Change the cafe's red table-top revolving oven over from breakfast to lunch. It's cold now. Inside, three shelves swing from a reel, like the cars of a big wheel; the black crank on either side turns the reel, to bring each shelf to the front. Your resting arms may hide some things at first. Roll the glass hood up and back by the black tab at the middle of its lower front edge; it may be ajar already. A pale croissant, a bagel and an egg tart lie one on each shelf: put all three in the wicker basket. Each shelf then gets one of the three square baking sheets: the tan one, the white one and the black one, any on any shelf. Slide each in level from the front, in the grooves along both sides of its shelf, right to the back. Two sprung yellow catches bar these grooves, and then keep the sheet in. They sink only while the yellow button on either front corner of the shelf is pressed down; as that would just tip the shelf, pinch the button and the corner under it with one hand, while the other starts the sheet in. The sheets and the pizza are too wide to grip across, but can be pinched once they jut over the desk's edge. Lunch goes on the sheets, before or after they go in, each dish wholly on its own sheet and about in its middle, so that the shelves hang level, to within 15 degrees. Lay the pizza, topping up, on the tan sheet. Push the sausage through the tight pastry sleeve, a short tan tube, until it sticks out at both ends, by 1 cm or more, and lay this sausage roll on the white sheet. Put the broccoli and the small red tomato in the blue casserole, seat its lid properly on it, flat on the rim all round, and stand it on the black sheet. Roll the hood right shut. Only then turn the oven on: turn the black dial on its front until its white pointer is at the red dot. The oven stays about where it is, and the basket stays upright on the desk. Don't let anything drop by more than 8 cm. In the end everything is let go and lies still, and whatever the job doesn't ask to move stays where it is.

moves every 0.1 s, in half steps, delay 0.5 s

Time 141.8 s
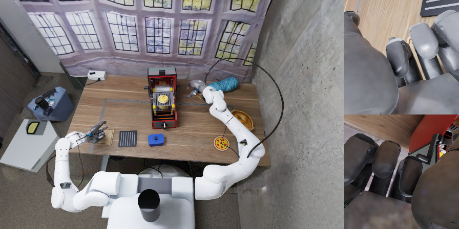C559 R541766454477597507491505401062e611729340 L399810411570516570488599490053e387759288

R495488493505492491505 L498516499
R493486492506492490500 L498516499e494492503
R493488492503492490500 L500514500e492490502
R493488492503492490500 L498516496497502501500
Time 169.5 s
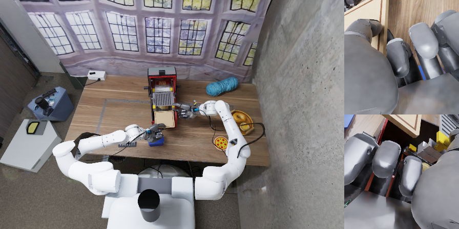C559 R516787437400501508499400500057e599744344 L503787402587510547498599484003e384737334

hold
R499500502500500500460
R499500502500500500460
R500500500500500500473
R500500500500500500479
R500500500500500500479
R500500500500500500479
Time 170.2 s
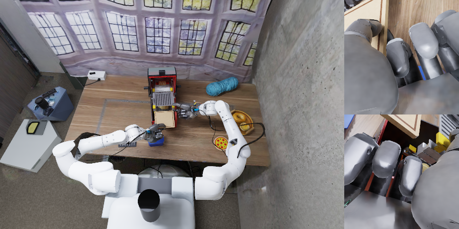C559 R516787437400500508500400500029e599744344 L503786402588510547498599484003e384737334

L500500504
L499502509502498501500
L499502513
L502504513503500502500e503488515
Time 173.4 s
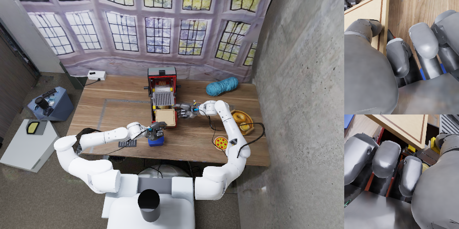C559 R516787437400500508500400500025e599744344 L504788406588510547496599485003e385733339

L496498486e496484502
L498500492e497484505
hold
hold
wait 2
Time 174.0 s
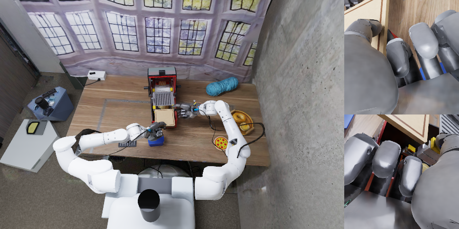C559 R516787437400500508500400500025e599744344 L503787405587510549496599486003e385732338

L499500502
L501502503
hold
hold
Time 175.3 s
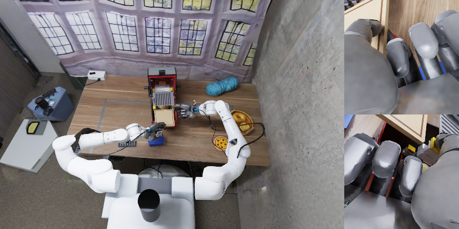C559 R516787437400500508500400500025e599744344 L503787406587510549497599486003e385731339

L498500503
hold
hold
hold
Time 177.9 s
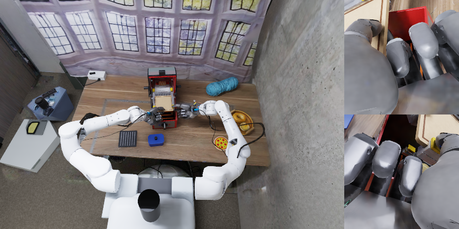C559 R516787437400500508500400500025e599744344 L500787434586509550497599486003e392721352

L500500500498500499520
L500500500500500500511
hold
hold
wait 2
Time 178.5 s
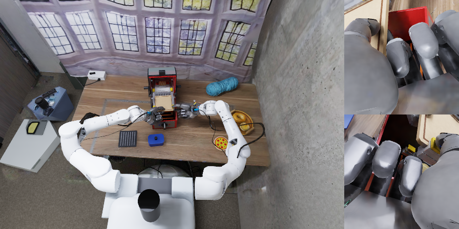C559 R516787437400500508500400500025e599744344 L500787434586510549497599485016e392721352

L500500484500500500506
L497502468500500500506
L494510458
L493518459
L495516472
L496518495
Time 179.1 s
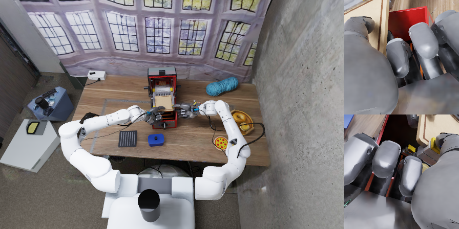C559 R516787437400500508500400500025e599744344 L500787434586509550497599486020e391721352

L496518511
L495518513e507492511
L496512511e506488510
L495504516
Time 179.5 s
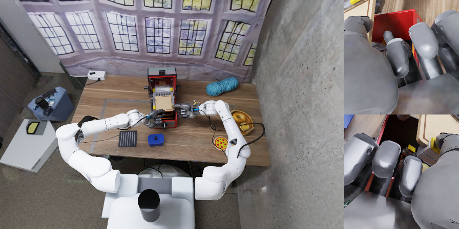C559 R516787437400500508500400500025e599744344 L500788427587509549498599486022e389722350

L497500517
L498502515
L497502517
L497500512
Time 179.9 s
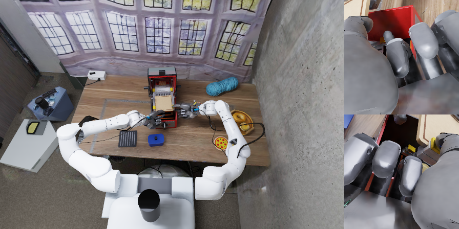C559 R516787437400500508500400500025e599744344 L499791429586509549498599485022e390722350

L496498507
L499498502
hold
hold
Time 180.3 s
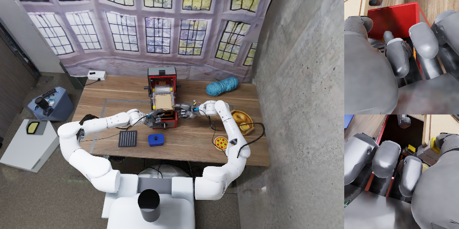C559 R516787437400500508500400500025e599744344 L499791432586510549497599485022e391721351

L498500508
L496500514
L498500511
L500498512
L499500513
L498498511
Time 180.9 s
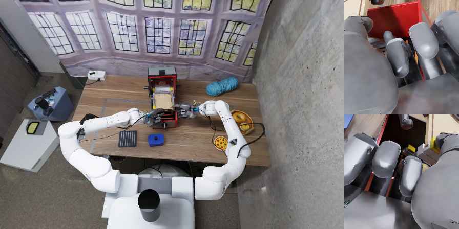C559 R516787437400500508500400500025e599744344 L499791433586510549497599485022e391721352

L500500500
hold
hold
hold
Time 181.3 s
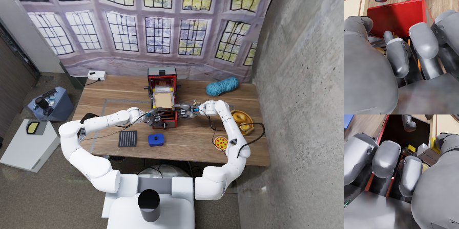C559 R516787437400500508500400500025e599744344 L499791435587510549497599485022e392721353

hold
R500500500500500500532
R500500500500500500532
R500500500500500500522
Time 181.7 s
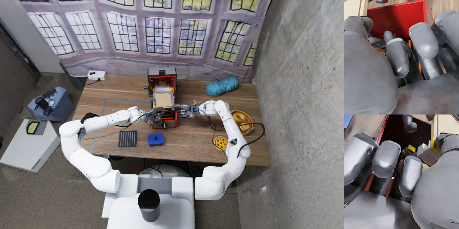C559 R516787437400500508500400500025e599744344 L499791435587509549497599485022e392721353

hold
hold
hold
hold
hold
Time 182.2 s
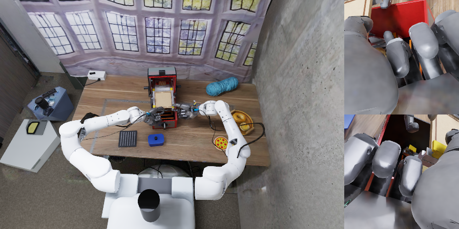C559 R516788437400501508499400500049e599744344 L499791435586509550497599486022e392721353

hold
hold
hold
R530496504 L502500480
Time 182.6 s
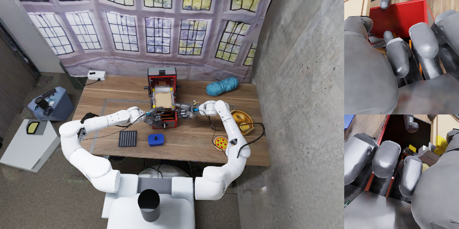C559 R516787437400500508500400500049e600744344 L499791435586509550497599486022e392721352

R560494507 L504500461
R558498511 L505502464
R557498501499506497500 L499502469501504498500
R561498487499508497500e545476466 L491498472504506498500
R568504486499510497500e549472459 L489500471504506498500
R568510479499512495500 L484500475505508499500
R566508474499514495500 L478500478506508497500
R570510471499516495500 L474500481506508497500
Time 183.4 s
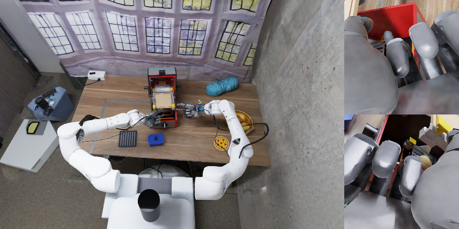C559 R525786438400500509500400500049e603741342 L499791429587509549498599487022e389721350

R546508480499510497500 L484500484504506498500
R544508479499510497500 L476498493504506498500
R556504475499514497500 L465494501508510498500
R573508473499518495500 L452496507508510498500
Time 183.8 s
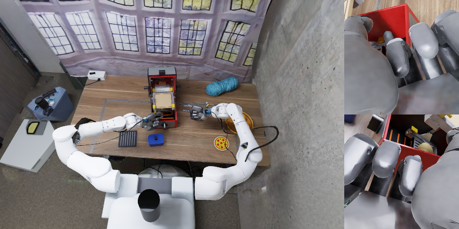C559 R539787434402503518497400501049e611737334 L496790424589505545499600491022e385720345

R548508481498510496500 L467496509505506499500
R544510477498510496500 L467496513504504500510
R554508474499514497500 L463492516503506499510
R571514469499516495500 L452490523503506499505
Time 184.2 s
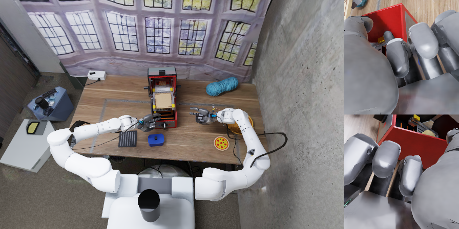C559 R550788430404504527496400501049e617735325 L491790422592502539500600495022e382719340

R545512478498510496500e509488464 L466490519
R543514474498510496500e507486465 L466488522504502500510
R552514470498514499500 L466488522502504501510
R567520465496516495500 L455486530502504501505
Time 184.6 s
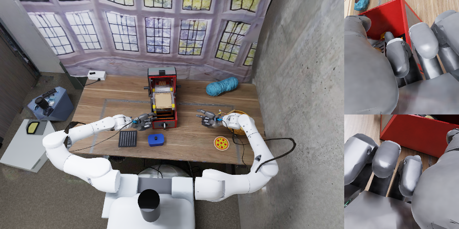C559 R561789426407507536494400502049e622730316 L484790423594500534501600498030e380718337

R543518474496510495500 L470486524
R539520472498512496500 L472488525502502501510
R551524467498516496500e500520444 L472488525502504501510
R562532457498518496500e496552431 L467486534502504501505
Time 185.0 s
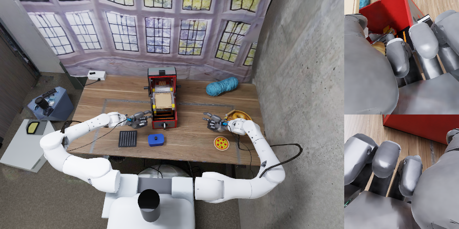C559 R572790422411508545493400503049e624725307 L477789426595500530501600499040e379716335

R543522469498512499500 L479488525
R535522472498512499505 L502492517
R540528467498514496505e486562444 L522496510
R543544453497516498500e481568436 L529496510
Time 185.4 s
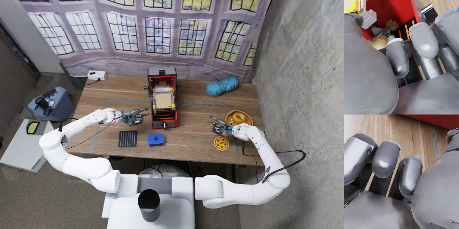C559 R581794417416512552490401506049e625723299 L471787430596500528500600499049e379715336

R523524472500510500500 L518496508
R524526475499510497500 L522498506
R531536470499512497500 L528500507
R533546463497512498500 L534500506
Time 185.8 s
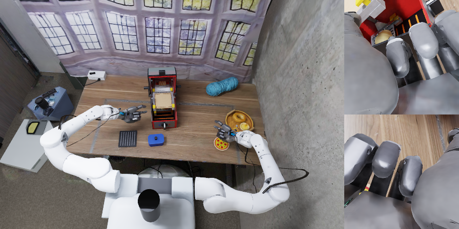C559 R590800410422515560488401509053e624731289 L470787433596500527500600499049e380714338

R523534472498510499500 L529500503
R511528485 L524498502
R504530493 L522498501
R500530496 L520498502
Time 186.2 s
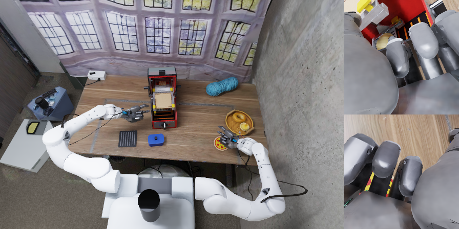C559 R596807404427516566487401511053e621739280 L474787434596501527500600499049e381715340

R503526499 L518498501
R503520499 L515498502
R503516499 L513498501
R500516500 L512498503
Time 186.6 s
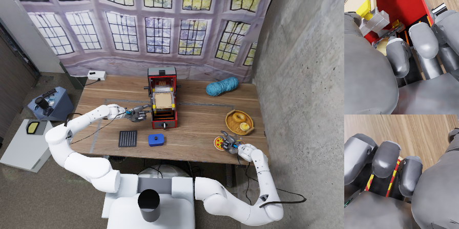C559 R599813400430517569487401512053e620742276 L478787435596500527500600499049e383716343

R500516500 L512498503
R503516499 L512496503
R503510499 L508496502
R502504501 L506496501
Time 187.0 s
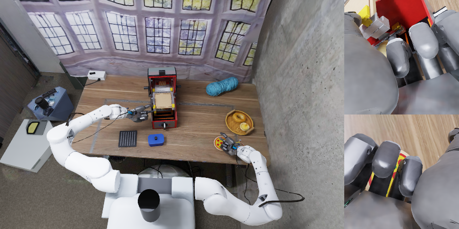C559 R600818399430517569487401512053e619743276 L480788435596500527500600499049e384716344

L504496500
L504496500
L503498502
hold
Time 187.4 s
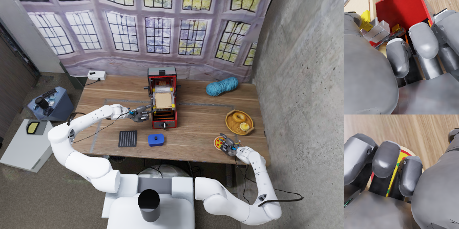C559 R600820399430517569487402512053e619743276 L482788435596500527500600499049e384717344

hold
hold
hold
R500506500498502499500
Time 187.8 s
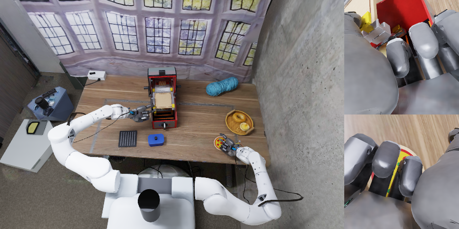C559 R600820399430517569488401512053e619744276 L483787435596500527500600500049e384717345

R500512500
R497512501
R498512499
R500514500
R500512500
R500500500
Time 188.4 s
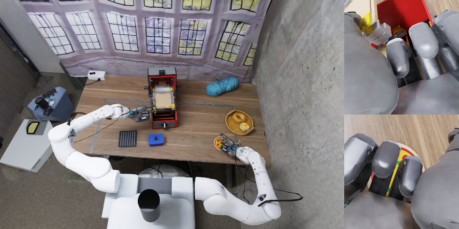C559 R600821399431518570487402513053e619744277 L483787435596500527500600500049e384717345

R500500500
hold
hold
R498508499
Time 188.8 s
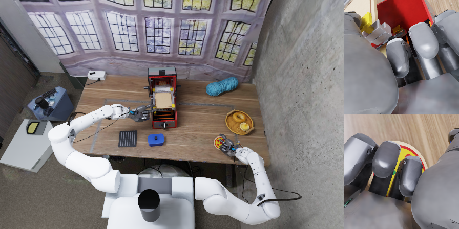C559 R600823400431517570487402512053e619745277 L483787435596500527500600500049e384717345

R498514499
R499514486
R501512470
R500512447
